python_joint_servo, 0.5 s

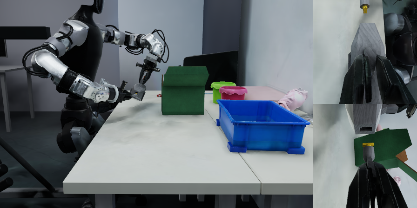R joints 14 -53 12 -7 -45 -45 -11, 181 -105 88, 56 80 -21, 40 -4 92, 5. L joints -79 51 -64 -5 -49 52 -62, 219 23 129, -35 -54 -77, -92 6 38, 12. Camera 307 -1138 272, -2 98 -20, 100 2 0
right.servo_j([0.248, -0.930, 0.203, -0.119, -0.780, -0.786, -0.195])
right.gripper.move(0.005)
left.servo_j([-1.374, 0.885, -1.116, -0.082, -0.860, 0.910, -1.088])
left.gripper.move(0.012)

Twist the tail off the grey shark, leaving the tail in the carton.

right.servo_j([0.059, -1.150, 0.485, 0.105, 0.173, -0.974, 0.206])
right.gripper.move(0.000)
left.servo_j([-1.503, 1.135, -0.933, -0.163, -1.059, 1.092, -1.156])
left.gripper.move(0.000)
